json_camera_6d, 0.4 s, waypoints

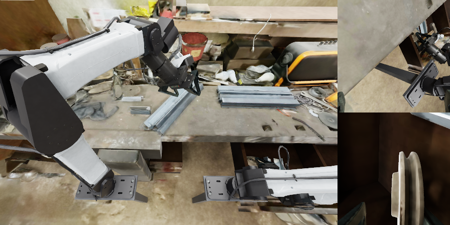R 430 249 650, 5 -27 96, 5 96 27, 49. L 60 -70 473, 63 50 59, 66 6 -75, 98. Camera 561, 0 -58 -81
{"right": {"position": [0.430, 0.249, 0.650], "rotation": [0.997, -0.038, -0.067, 0.054, 0.961, 0.270], "gripper": 0.049}, "left": {"position": [0.060, -0.070, 0.473], "rotation": [0.413, -0.862, 0.294, 0.660, 0.061, -0.748], "gripper": 0.098}}

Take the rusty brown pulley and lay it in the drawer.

{"right": {"position": [0.431, 0.257, 0.652], "rotation": [0.996, -0.045, -0.072, 0.061, 0.972, 0.227], "gripper": 0.098}, "left": {"position": [0.060, -0.070, 0.473], "rotation": [0.413, -0.862, 0.293, 0.660, 0.062, -0.748], "gripper": 0.098}}
